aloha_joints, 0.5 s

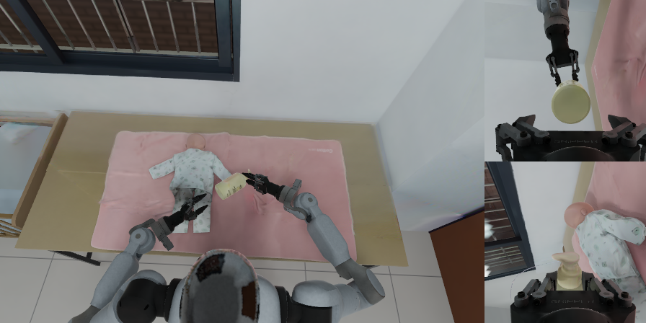R joints -50 47 -5 100 145 -29 18, 512 -24 216, 46 86 -22, -25 -11 -96, 33. L joints 106 -49 -39 -121 53 -32 -1, 385 126 234, 64 -76 -9, -11 2 -99, 102. Camera -15 -28 1333, 47 2 -88, 6 -100 2
[1.844, -0.854, -0.679, -2.117, 0.920, -0.559, -0.019, 1.00, -0.868, 0.822, -0.080, 1.754, 2.523, -0.509, 0.311, 0.33]

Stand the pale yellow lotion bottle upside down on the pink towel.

[1.682, -0.839, -0.515, -2.089, 0.920, -0.461, 0.031, 1.00, -0.868, 0.822, -0.080, 1.754, 2.523, -0.510, 0.311, 0.00]
